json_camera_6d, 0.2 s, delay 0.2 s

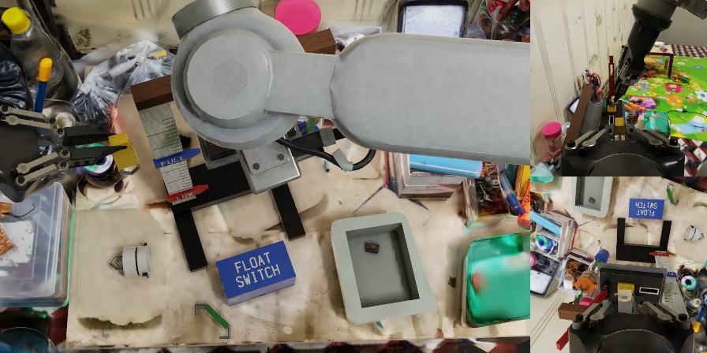R -14 -68 787, 1 0 100, -93 37 1, 19. L -154 -35 733, 86 -12 50, 32 88 -34, 12. Camera 1148, 0 -36 -93
{"right": {"position": [-0.014, -0.068, 0.787], "rotation": [0.373, 0.928, -0.002, -0.928, 0.373, 0.010], "gripper": 0.019}, "left": {"position": [-0.154, -0.035, 0.733], "rotation": [0.395, -0.454, -0.799, 0.323, 0.883, -0.342], "gripper": 0.012}}

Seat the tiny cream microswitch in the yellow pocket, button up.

{"right": {"position": [-0.015, -0.069, 0.798], "rotation": [0.373, 0.928, -0.004, -0.928, 0.373, 0.011], "gripper": 0.000}, "left": {"position": [-0.154, -0.035, 0.733], "rotation": [0.395, -0.454, -0.799, 0.323, 0.883, -0.342], "gripper": 0.000}}
